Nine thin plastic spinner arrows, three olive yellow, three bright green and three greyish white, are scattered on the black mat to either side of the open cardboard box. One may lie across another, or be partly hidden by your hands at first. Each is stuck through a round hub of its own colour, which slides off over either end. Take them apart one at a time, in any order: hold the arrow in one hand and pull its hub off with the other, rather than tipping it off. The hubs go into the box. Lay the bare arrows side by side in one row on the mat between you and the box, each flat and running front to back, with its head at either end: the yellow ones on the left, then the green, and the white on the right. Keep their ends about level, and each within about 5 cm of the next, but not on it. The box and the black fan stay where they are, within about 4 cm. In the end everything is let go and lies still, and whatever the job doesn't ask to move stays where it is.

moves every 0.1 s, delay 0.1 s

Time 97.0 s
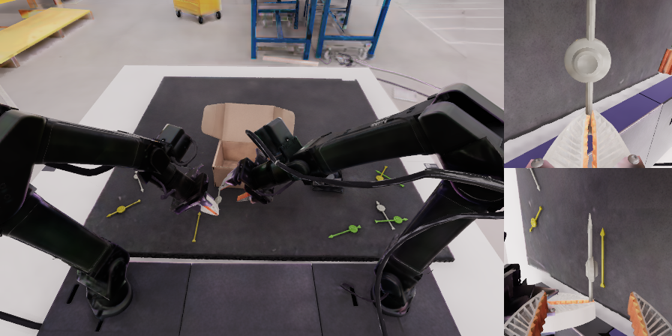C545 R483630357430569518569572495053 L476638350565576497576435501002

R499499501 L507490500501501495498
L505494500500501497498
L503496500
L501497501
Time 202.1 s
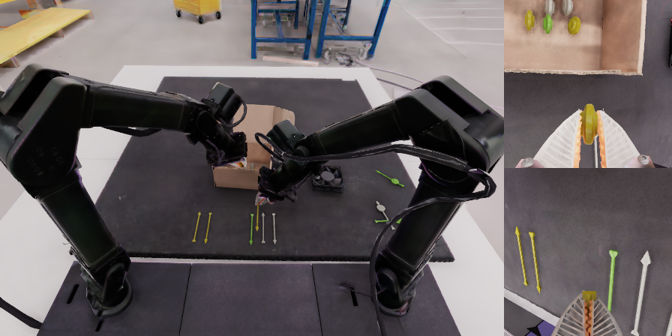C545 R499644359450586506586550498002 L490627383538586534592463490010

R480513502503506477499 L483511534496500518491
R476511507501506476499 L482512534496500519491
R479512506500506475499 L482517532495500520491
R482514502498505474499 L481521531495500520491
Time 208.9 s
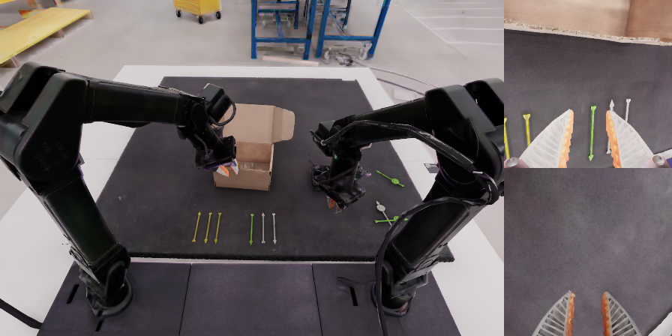C545 R553647358508600497550494414019 L484630375540590517592460499021

R538498499503511505500 L519479482502502479500
R538498498502510505500 L520479481502502479500
R538498497503510505500 L520479480502502479500
R538499496502510505500 L519478481502503479500
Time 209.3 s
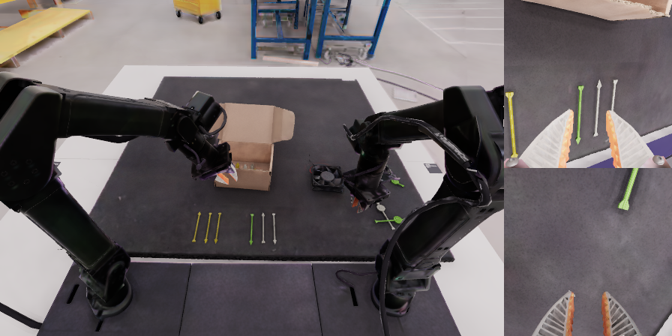C545 R568647358506600496533494406019 L484630368550585516586449502021

R535499496503509504500 L520478482503503480500
R529498497503507504500 L520478484503504481500
R523498499503505504500 L520479486503504482500
R513498501503502504500 L519479491503504485500
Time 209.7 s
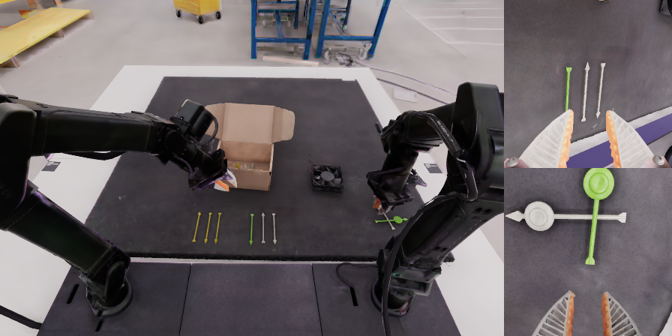C545 R581647356504600495519495402019 L484629362558580515580440504021

R510498503503501503500 L518479492504504486500
R509498504503501503500 L517480493504504487500
R511498505503502503500 L516481492504505487500
R510498505503502503500 L516481493504505488500
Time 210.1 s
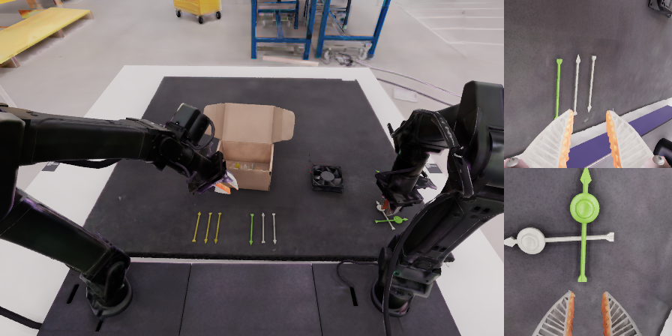C545 R585647356503600495514495401019 L485629360563576515577436505021

R508498505503501503500 L516481493504505488500
R507498504503500503500 L516481493504505489500
R508498504503501503500 L515481493504505489500
R508498504503501503500 L515481493504505489500
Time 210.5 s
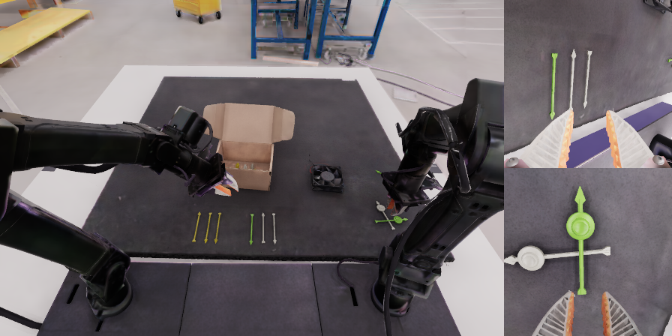C545 R589647356503600495510495401019 L486628358565574515575434505021

R505498504503500503500 L514482494504504490500
R501498504503498503500 L514482496504505490500
R499498504503498503500 L514482497504505491500
R499498504503498502500 L514483498504505491500
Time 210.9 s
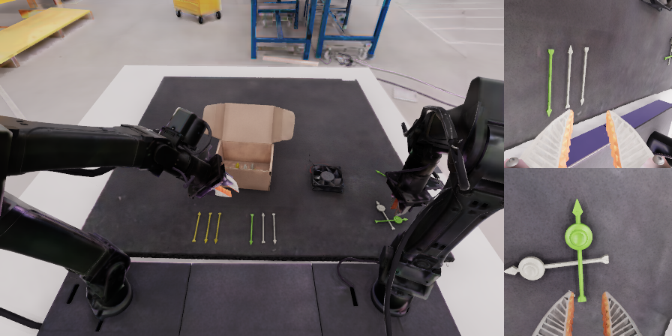C545 R590647356502600495508495400019 L486628357566573515574432505021

R499498504503498502500 L513483498504504491500
R499498504503498502500 L511485499504504493500
R499498503503499502500 L508490499503503495500
R500498503 L505495500501502497500
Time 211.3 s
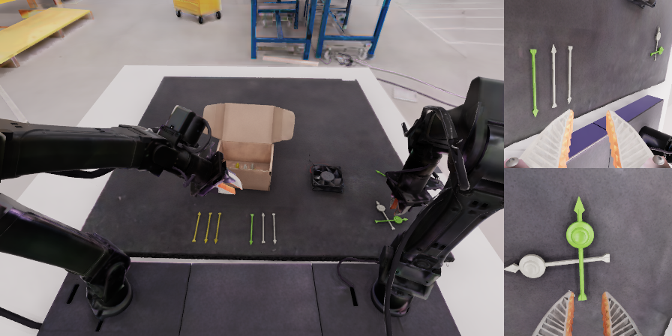C545 R590647356501600496509496400019 L489625357571569515569428501021

R500498503 L502498500
R500498503
R501498503
R501498502
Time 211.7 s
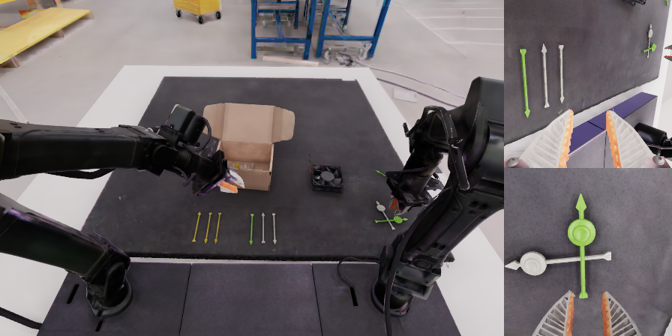C545 R590647356499600496509496401019 L490623356573567514568426499021

R501498502
R501498502
R501499502
R501499502
hold
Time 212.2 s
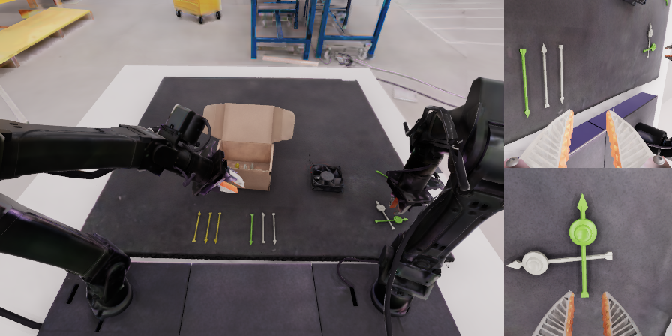C545 R590646356500600497509497400019 L490623356573567514568426499021

hold
hold
R497507501500500500513
R493514501500499500513
R492514500500499500506
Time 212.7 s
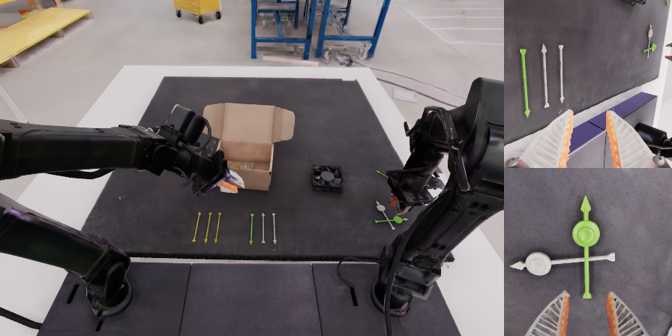C545 R590646357500600499509499400029 L490623356573567514568426499021

R491520496
R490522493497500501500
R491523493496501501500
R491523492495501502500
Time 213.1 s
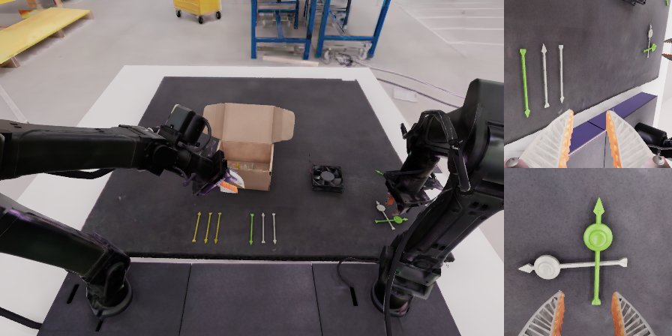C545 R590649359502600502511502401032 L490623356573567514568426499021

R492522492495501502500
R491522491495501502500
R491521491495501502500
R491521490495501502500
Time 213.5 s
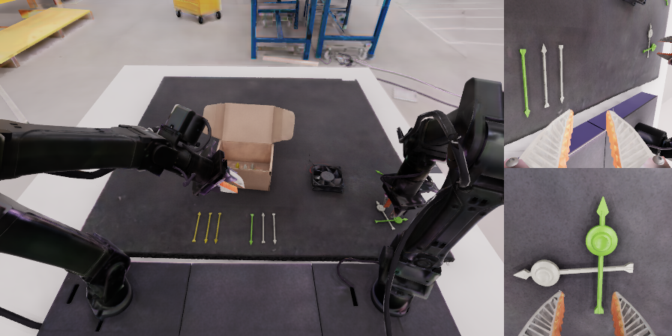C545 R589652359502600502511502401032 L490623356573567514568426499021

R492518490495501502500
R492515489495501502500
R492513489495501502500
R492513489495501502500
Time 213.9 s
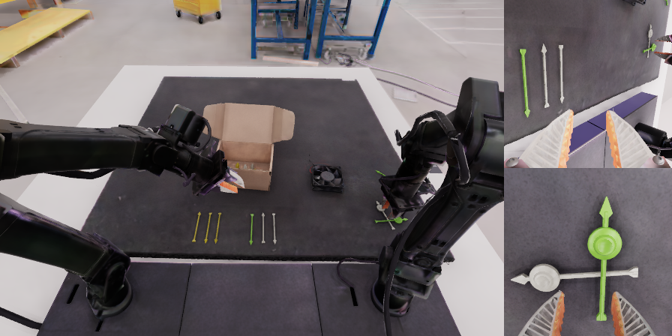C545 R589653360502600502511502401032 L490623356573567514568426499021

R491513488495501502500
R491512488494501502500
R493510489495501502500
R497505494497501501500
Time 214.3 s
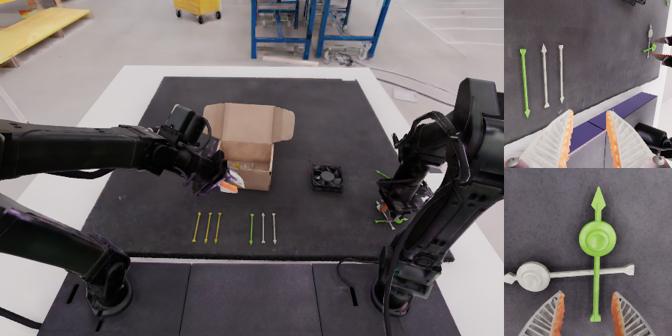C545 R588656358501600500510500401032 L490623356573567514568426499021

R498502496
R499501498
hold
R500504499
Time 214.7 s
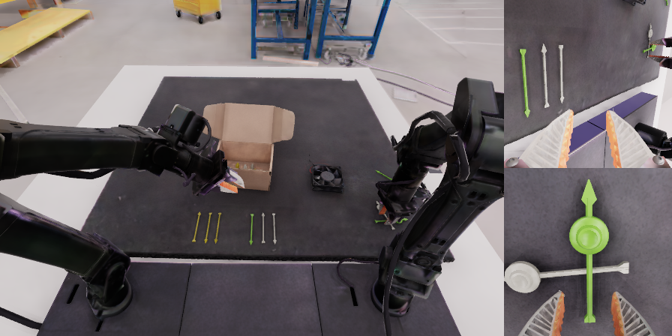C545 R587656357500600498509498400032 L490623356573567514568426499021

R500506500
R500508500
R500509501
R501506502
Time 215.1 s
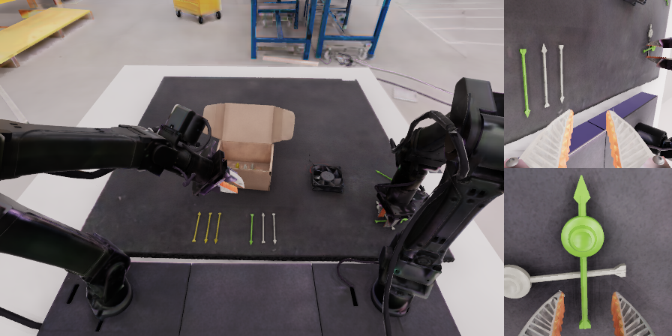C545 R587658356500600497509497400032 L490624356573567514568426500021

R501503503
R501500504
R501500503
R501500503
R501500503
R501500503
R501500502
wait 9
R500501502501499500468 L500500500500500500532
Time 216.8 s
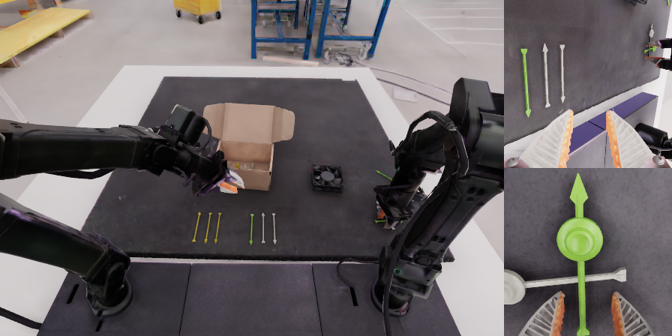C545 R587660356499600496509496400032 L490624356573567514568427500021

R500502501501499500468 L500500500500500500532
R499502498499500500489 L500500500500500500516
R499502496
R499502496
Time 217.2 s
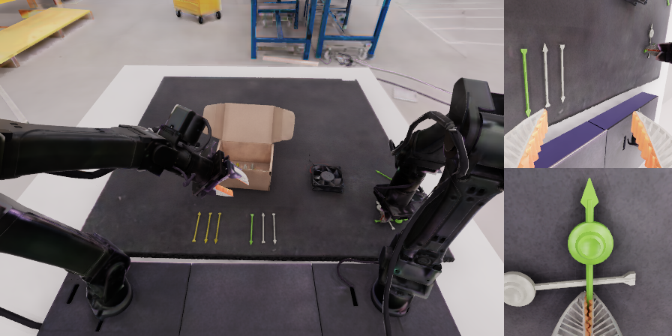C545 R587660357500600499509499400002 L490624356573567514568427500053

R499502496
R499501496
R499500496
R499488496 L501500500
R499477497 L502501500
R491466497501496501499 L502502501
R483455497503492501499 L503502501
R471460496506486502499 L504502502
R463471492506482503499 L506501502
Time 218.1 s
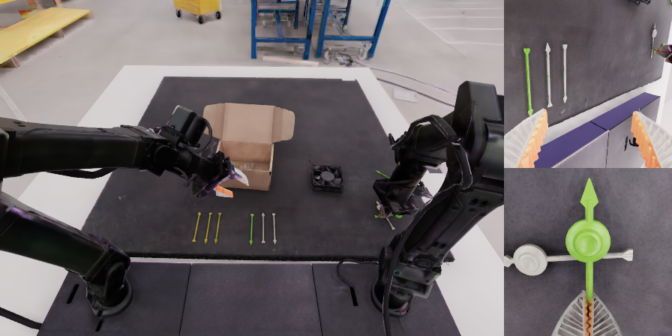C545 R584653358501600503514503401002 L489625356572568514569427501053

R458482488506480504499 L507501502
R456489482505479505499 L508500502
R457489484506479506499 L508498503502499498500
R458488488507479506499 L508498504503499498500
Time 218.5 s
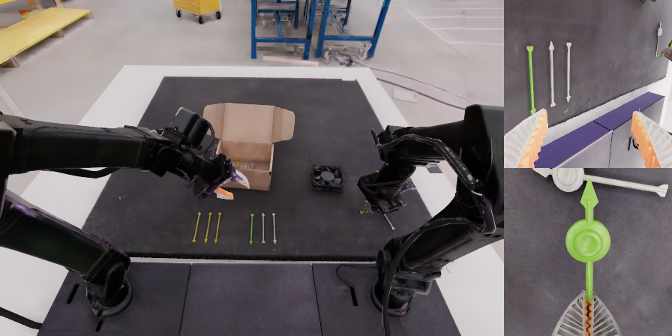C545 R571648357497599513534513407002 L490626356571569513570428501053

R458488490508479507499 L509499504503499497500
R458489492508479507499 L509499504502499497500
R458488493509480508499 L508500504502499497500
R457487495509480508499 L508500503502499497500
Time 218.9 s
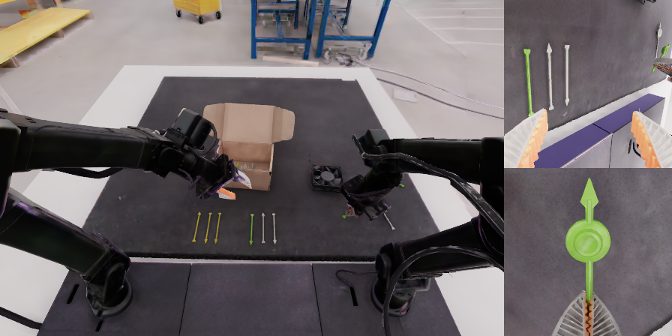C545 R558646353488598518553521418002 L491627357571569513570428500053

R457487497510480509499 L508500503502499497500
R457486499510480510499 L508501502
R457486500510480511499 L507502502
R455485500510480512499 L507503502
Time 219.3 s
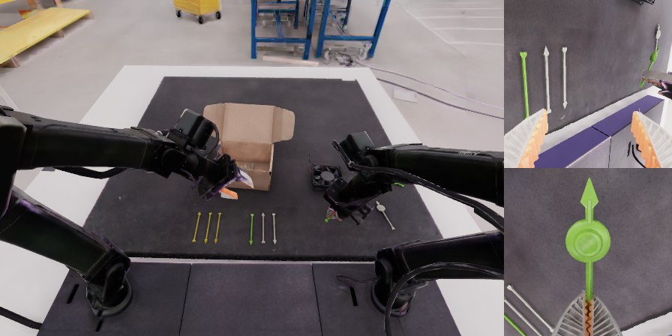C545 R545645350477595520568530433002 L492627357571569514569428500053

R454485500510479512499 L507503502
R454484501510479513499 L507503501
R454483501510479514499 L507503501
R453484501509479514499 L507502501
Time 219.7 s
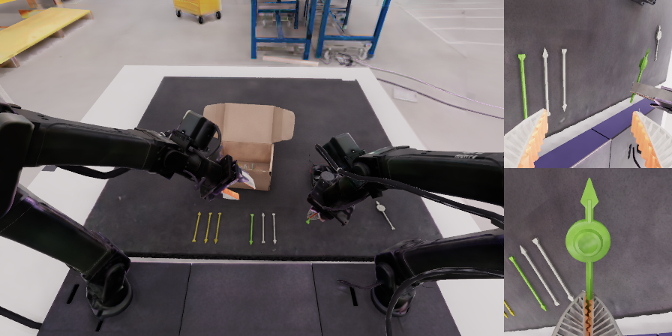C545 R531643349463591520577542451002 L493628357571569514569428500053

R452485500508478514499 L507503501
R451484500508478515499 L507503501
R464483504507484512499 L506502501
R465480506507485513499 L506501501
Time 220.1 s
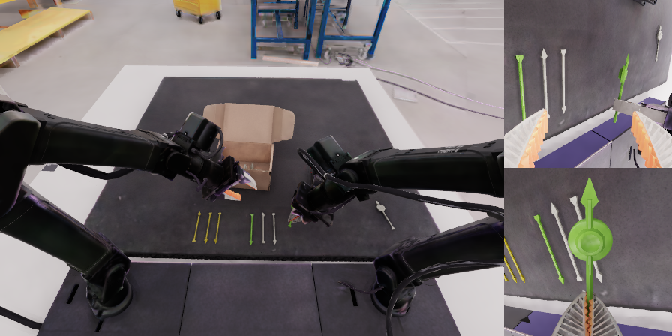C545 R519643346451586513580550468002 L494629358571569514569428500053

R465478507507485513499 L506501501
R462477506507485513499 L506501501
R469476509508488512499 L506501501
R472476509508490511499 L505501501
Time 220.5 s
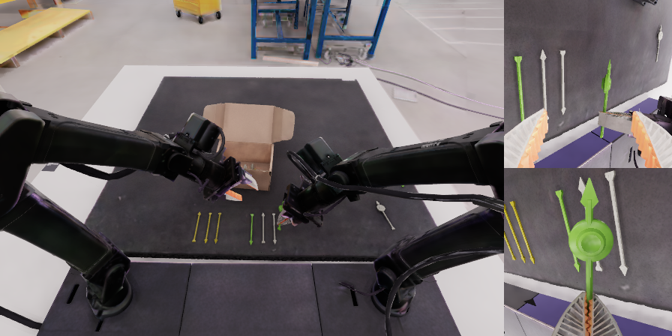C545 R512643345445583507580555478002 L495630358571569514569428500053

R474477509507491510499 L505500501
R474478509506490510499 L505500501
R476478509506491510499 L505500501
R477479509506492510499 L504501501
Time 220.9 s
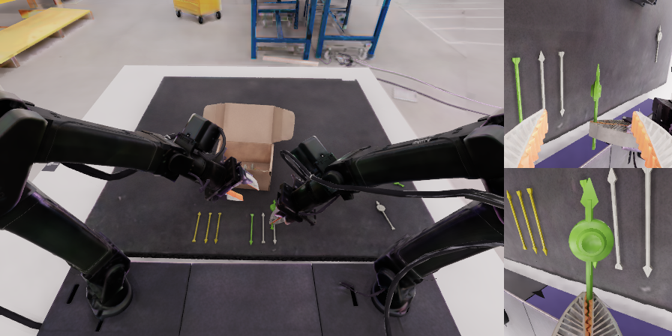C545 R508642344441580504579559484002 L496630358572568514569428500053

R478479508506492509499 L503501501
R478479508506492509499 L502500501
R479478508506493509499
R482479508506494508499
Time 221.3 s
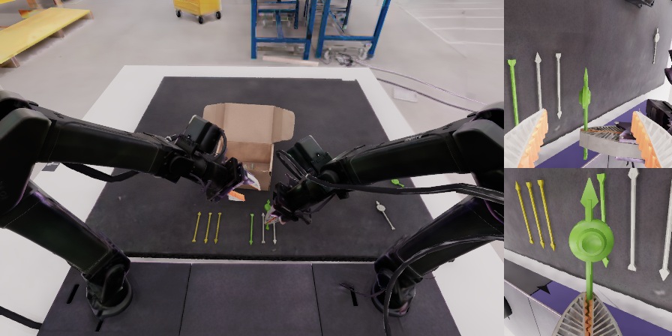C545 R505641344438578501578562488002 L496630358572567515568427500053

R484480509505495507499
R486481509505496507499
R487481509505497506499
R488481508505497506499
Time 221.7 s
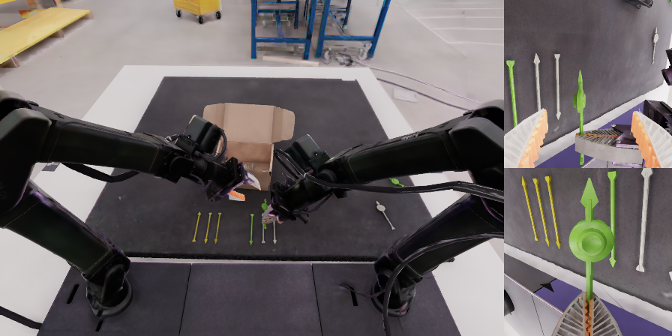C545 R504641344437577500577563490002 L497630358573567515568427500053

R489482508505497506499
R491484507505497505499
R494489504503498504499
R497493503502499502499
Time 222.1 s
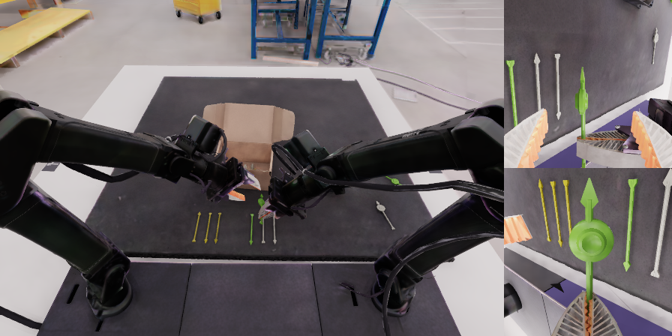C545 R501638346434575501575566493002 L497630358573567515568427500053

R498495502
R499497502
R500498501
hold
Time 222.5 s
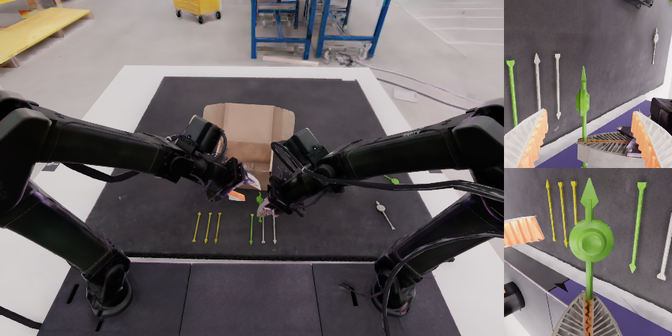C545 R501637346433574501574567495002 L497630358573567515568427500053

hold
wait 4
L503503499
L506506499
L509510499
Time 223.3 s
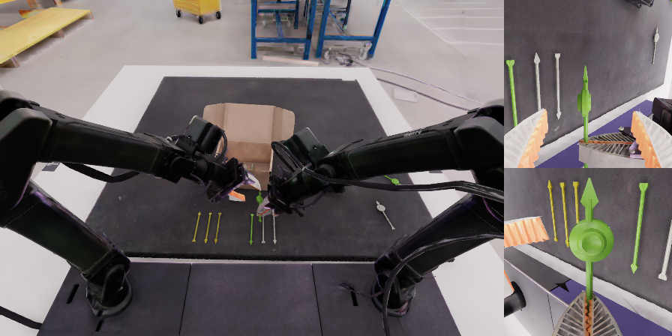C545 R501636346433574501574567495002 L497631358572567515568427500053

L510510501
L510508503
L507503504
L506501504
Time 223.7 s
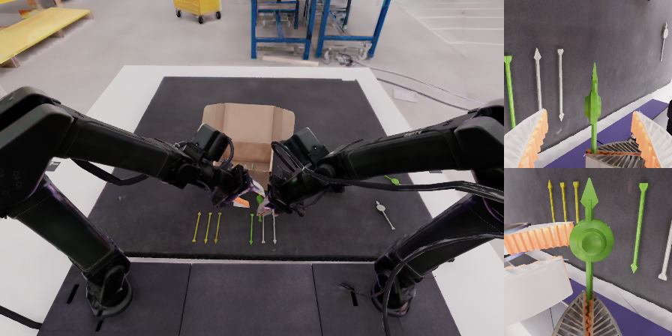C545 R501636346433574501574567495002 L500635357572568513569428500053

L506501504
L507504502
L506506502
L506505502
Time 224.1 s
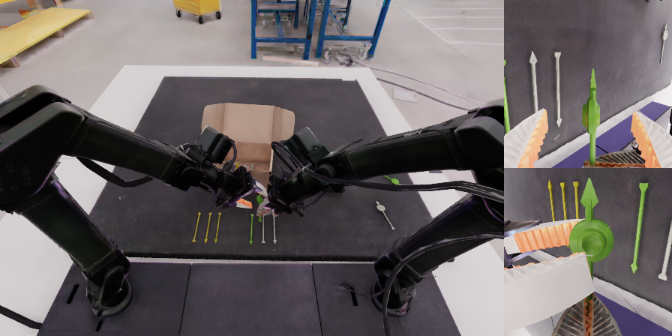C545 R501636346433574501574567495002 L501637357572568514569427500053

L504502503
L503499502
L502498501
L502498500
